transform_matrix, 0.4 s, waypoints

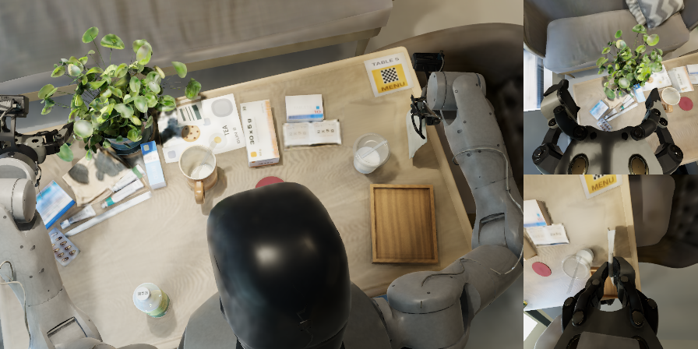R 459 -477 182, 22 -4 -97, -24 -97 -1, 8. L 559 359 381, 80 -18 -57, -24 -97 -3, 121. Camera -34 44 1607, 29 -7 -95, -24 -97 0
right matrix: 0.945 -0.239 0.223 0.459 -0.235 -0.971 -0.042 -0.477 0.227 -0.013 -0.974 0.182; gripper: 0.008
left matrix: 0.551 -0.245 0.798 0.559 -0.163 -0.969 -0.185 0.359 0.818 -0.028 -0.574 0.381; gripper: 0.121

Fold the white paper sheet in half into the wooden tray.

right matrix: 0.951 -0.219 0.221 0.394 -0.213 -0.976 -0.047 -0.474 0.226 -0.002 -0.974 0.192; gripper: 0.000
